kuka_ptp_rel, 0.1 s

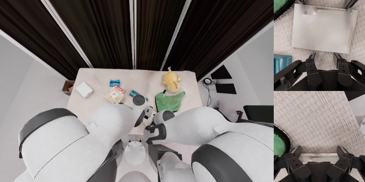R joints -1 13 23 -171 15 188 83, 289 -139 8, 5 7 -100, -85 52 0, 85. L joints -41 17 0 -148 -19 166 47, 340 -25 24, -3 -7 -100, -92 40 0, 41. Camera 183 1 873, 39 2 -92, 6 -100 0

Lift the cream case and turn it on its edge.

R: PTP_REL {A1 -0.09, A2 0.02, A3 0.06, A4 -0.07, A5 -0.03, A6 0.08, A7 -0.01}
R: GRIP(84.7)
L: PTP_REL {A1 -0.31, A2 -0.24, A3 0.83, A4 1.55, A5 1.38, A6 -3.82, A7 -1.10}
